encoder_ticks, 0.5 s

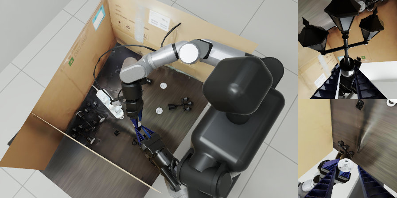R joints -101 -11 99 -42 28 -70 103, 314 151 175, -40 48 -78, 22 -78 -59, 53. L joints 30 37 -33 -118 54 -29 -27, 297 168 158, 96 -24 -12, 27 89 37, 32. Camera 130 318 1344, 17 -24 -96, -81 -59 0
899,1921,3175,1569,2364,1248,3222,53,2393,2473,1669,703,2657,1716,1736,32

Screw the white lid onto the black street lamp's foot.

878,1880,3168,1549,2358,1226,3223,53,2446,2425,1776,630,2720,1998,1867,0
